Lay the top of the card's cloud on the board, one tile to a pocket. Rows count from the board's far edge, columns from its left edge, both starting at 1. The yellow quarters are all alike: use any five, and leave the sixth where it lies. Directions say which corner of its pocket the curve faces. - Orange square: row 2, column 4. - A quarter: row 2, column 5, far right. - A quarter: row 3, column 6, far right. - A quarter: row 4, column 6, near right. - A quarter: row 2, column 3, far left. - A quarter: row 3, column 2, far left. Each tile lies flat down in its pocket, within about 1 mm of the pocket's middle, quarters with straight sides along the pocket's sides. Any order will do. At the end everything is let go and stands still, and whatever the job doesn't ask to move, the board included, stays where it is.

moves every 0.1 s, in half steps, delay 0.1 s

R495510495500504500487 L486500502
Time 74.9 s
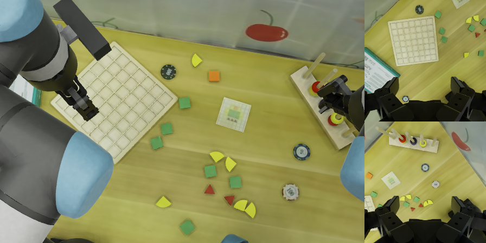C577 R566677285498600497564499423085 L454672300502600500565499424085

R489518490502508500487 L471500504
R473542476502518498473 L442500508
R461566464502528498473 L416500510
R443594449503540496466 L397500513
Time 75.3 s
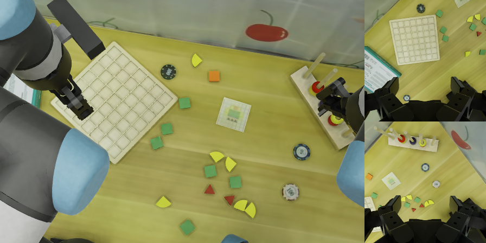C577 R565680284498600498560500420072 L449672301502600500565499424085

R430618437503550496473 L385500514
R418640427503560494466 L395502513
R411658418503568494474 L407502511
R405670414501574494480 L436502507
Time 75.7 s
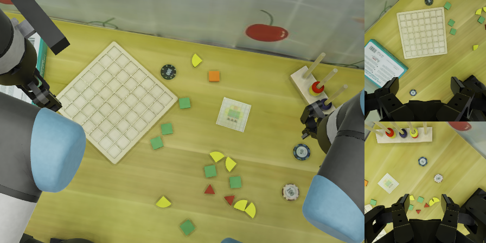C577 R557691278500600500544500410049 L438672302502600500565499424085

R404678411501578492487 L459502504
R405682414501580492493 L478500501
R409682414501580492500 L490500501
R418674423499576492500 L496500499
